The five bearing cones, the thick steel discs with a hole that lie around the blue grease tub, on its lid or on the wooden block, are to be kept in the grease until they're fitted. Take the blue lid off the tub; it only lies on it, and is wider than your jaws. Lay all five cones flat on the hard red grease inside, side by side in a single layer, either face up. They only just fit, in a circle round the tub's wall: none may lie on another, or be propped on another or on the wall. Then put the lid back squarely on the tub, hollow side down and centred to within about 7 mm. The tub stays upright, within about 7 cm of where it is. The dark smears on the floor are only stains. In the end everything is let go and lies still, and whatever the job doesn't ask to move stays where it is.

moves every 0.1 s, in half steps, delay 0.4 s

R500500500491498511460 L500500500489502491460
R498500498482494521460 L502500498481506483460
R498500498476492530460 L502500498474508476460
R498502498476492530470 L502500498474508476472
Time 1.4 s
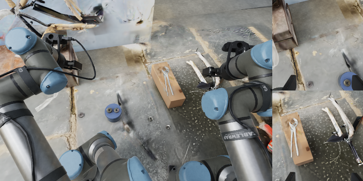C556 R588642361505587550599500489088 L424646375506588547600498491088

R498502500476492528484 L502500500472506476488
R498502500476492528495 L502498500472506478500
R498500498476492528500 L502500498472508478500
R500500498476492530500 L502498498474508478500
R498500498476492530500 L502498498474508476500
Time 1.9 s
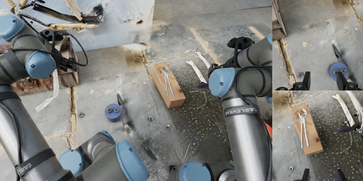C556 R587642361487592536598517493044 L424646374521593532598482489044

R498500498478492530500 L502498498474506476500
R498498498478492528500 L500498498472506476500
R500498500476492528500 L500498500472506478500
R500500500485494517500 L500498500483506485500
R500502500493498509500 L502500500494504494500
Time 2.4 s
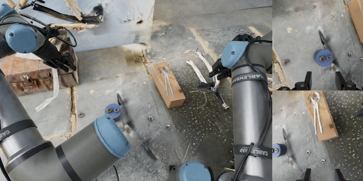C556 R587642361464592517592538494041 L425646373539592510592462489042

hold
hold
hold
hold
L500508502
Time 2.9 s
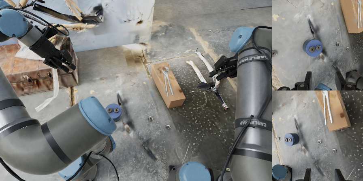C556 R586642360450587504586550492041 L425646373550587495586450492042

L505530508
L511564515
L520596521
L530624520
L539644515
L551660506
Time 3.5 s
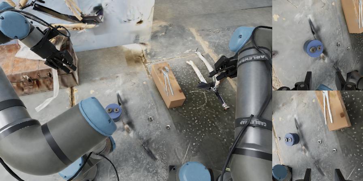C556 R586642360450587504586550492041 L425649374550587495586450492042

L560666495
L569666483
L574660468
L575648458
L571628452
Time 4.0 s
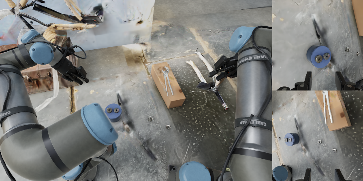C556 R586642360450587504586550492041 L433680377550587495586450492042

L561604453
L547578460
L528548474
L513520489
L502504498
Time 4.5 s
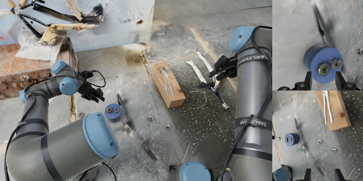C556 R586642360450586504586550492041 L450714369550587495586450492042

hold
hold
hold
R498502504
R489512517500500498500
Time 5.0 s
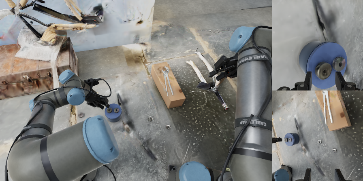C556 R586642360450586504586550492041 L455723365550587495586450492042

R477528534
R462548551500498494500
R449564564500498494500
R431578573497498492500
R414590577498498494500
R394598578500498494500
R377606574500498494500
R363612565
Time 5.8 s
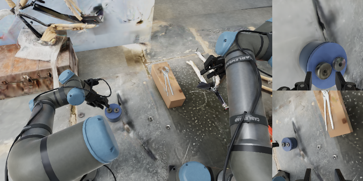C556 R579651370453588504588547492041 L455723365550587495586450492042

R350616552500500496500
R338618535502500496500
R331616515
R329614497502500500500
R332608479
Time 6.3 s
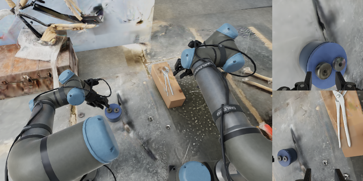C556 R553674387456590503590544493041 L455723365550587495586450492042

R337602462502500504500
R347594446
R363586434502500506500
R378576427500502506500
R394566426500502506500
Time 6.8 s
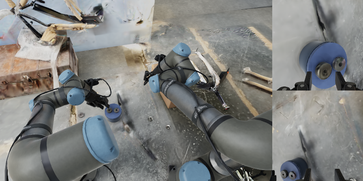C556 R514700388457590504590543493041 L455723365550587495586450492042

R410554427498500506500
R427544433
R445534442498500504500
R461524457
R478516472500500504500
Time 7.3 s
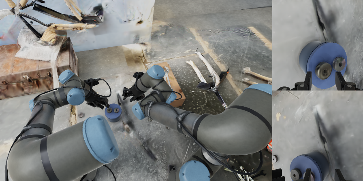C556 R485718373453588505588547493041 L455723365550587495586450492042

R489508487
R498504496
hold
hold
hold
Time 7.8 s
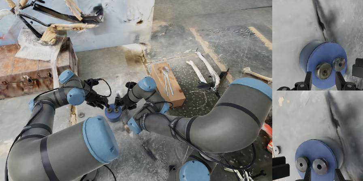C556 R475724363450587505586550492041 L455723365550587495586450492042

hold
R500504498 L502506500
R500510498 L502512498
R498512498 L502518498
R498510498 L502514496
R500508498 L502514498
R502510500 L502512498
R500510500 L500514498
R500510500 L502512498
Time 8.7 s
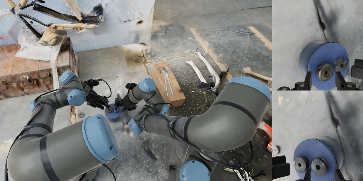C556 R474726363450586505586550493041 L455725365550587495586450492042

R500508500 L502512498
R502508500 L502512498
R502504500 L502508498
R502504500 L502508498
R500506500 L502506498
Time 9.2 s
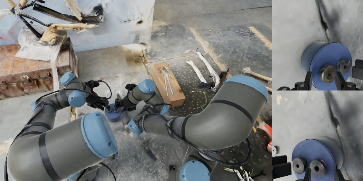C556 R474727363450586505586550493041 L455727365550587496586450492042

R500508500 L502508498
R500508500 L502508498
R500506500 L502508498
R500504500 L502506498
R500504498 L504506498
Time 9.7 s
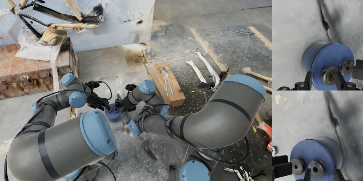C556 R474729363450586505586550493041 L455728365550587496586450492042

R498504498 L504506498
R498504498 L504504498
R496502500 L504502498
R496500500 L506502498
R494500500 L508502497
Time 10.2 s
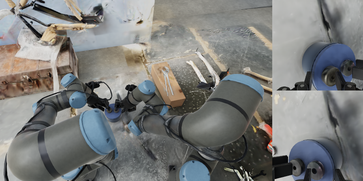C556 R474730363450586505586550493041 L455729364550587496586450492042

L506502500
R496500502 L506502500
R496498502 L506500498
R496498500 L506500498
R496498500 L504500498
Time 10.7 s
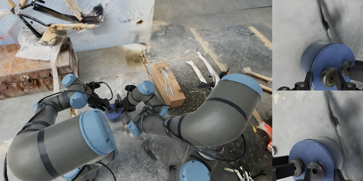C556 R473730362450586505586550493041 L456730364550587495586450492042

R496498500 L504502498
R496498500 L504502498
R496498498 L504502498
R496498498 L504502498
R496498498 L504502498
R496498498 L504502498
R500490506 L508494505
R505482514 L515486511
R512482523 L520486521
R512490527 L522494522
R510494521 L517502519
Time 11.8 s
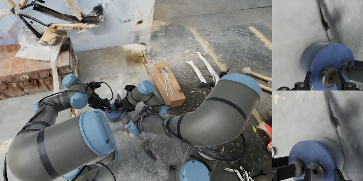C556 R473730363450587505586550492042 L456730365549587496587451492042

R510498519 L517502519
R510496521 L520502523
R508496521 L518500521
R510496519 L517500519
R510496521 L520500521
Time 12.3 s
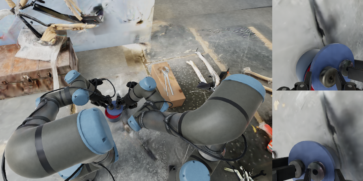C556 R476728368450587505586550492042 L459728369549587495587451492042

R510496519 L517500519
R510498521 L518500521
R510498521 L520500521
R510498521 L517502519
R510496519 L517502519
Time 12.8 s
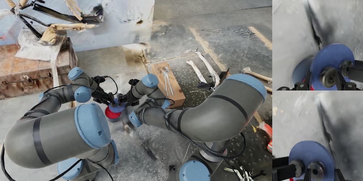C556 R479728373450587505586550492042 L462728374549587495587451492042

R510496521 L520500521
R510496519 L518500521
R510498519 L517500519
R510498523 L520500523
R510498521 L517500519
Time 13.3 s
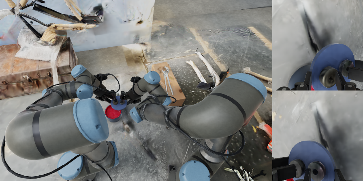C556 R482728377450587505586550492042 L465728379549587495587451492042

R510496519 L517500519
R510496521 L518500521
R510498521 L518500521
R510502519 L517504519
R510506521 L520508521
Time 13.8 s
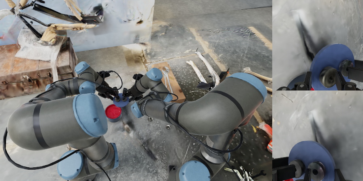C556 R485728382450587505586550492042 L468728384549587495587451492042

R507504517 L517508519
R503512512 L513516513
R500520506 L511524507
R500518506 L508522505
R498518502 L508524499
